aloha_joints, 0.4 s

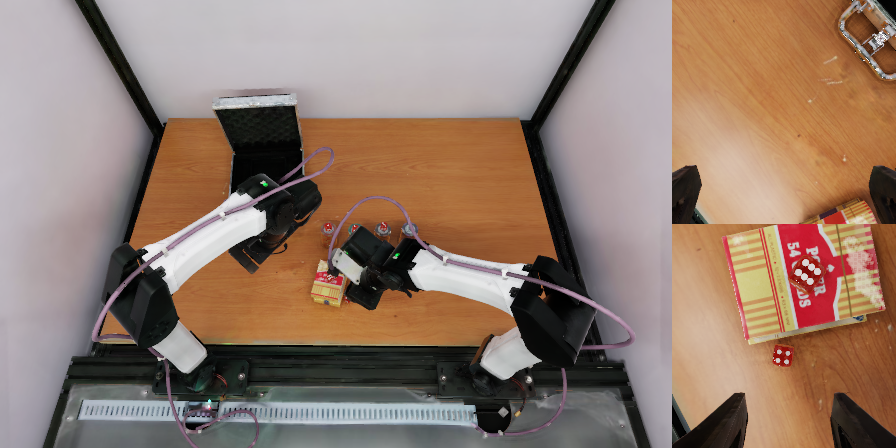R joints 55 86 52 -35 -4 -10, 180 -32 78, 15 33 -93, 91 -42 0, 42. L joints -41 92 79 -80 -23 -94, 245 176 166, 22 32 -92, 79 -61 -2, 88. Camera -172 -6 965, 51 2 -86, 1 -100 -2
[-0.723, 1.605, 1.379, -1.396, -0.396, -1.641, 0.99, 0.954, 1.507, 0.912, -0.606, -0.067, -0.175, 0.48]

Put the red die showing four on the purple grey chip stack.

[-0.723, 1.589, 1.370, -1.397, -0.401, -1.640, 1.00, 0.961, 1.569, 0.846, -0.469, -0.090, -0.223, 0.46]
